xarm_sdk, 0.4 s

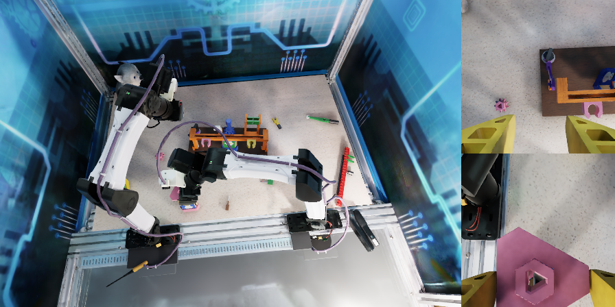R 115 167 176, 0 54 -84, 100 5 3, 63. L 341 174 311, 49 -8 -87, -17 -99 0, 34. Camera -185 9 982, 46 -2 -89, -9 -100 -2
right.set_servo_cartesian([115.5, 167.2, 176.4, 178.3, -32.6, 93.6])
right.set_gripper_position(580)
left.set_servo_cartesian([340.5, 174.2, 310.9, -179.8, -29.6, -9.8])
left.set_gripper_position(312)

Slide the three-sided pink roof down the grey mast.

right.set_servo_cartesian([117.4, 160.8, 164.5, 178.9, -31.2, 92.8])
right.set_gripper_position(209)
left.set_servo_cartesian([340.5, 174.2, 310.9, -179.8, -29.6, -9.9])
left.set_gripper_position(317)
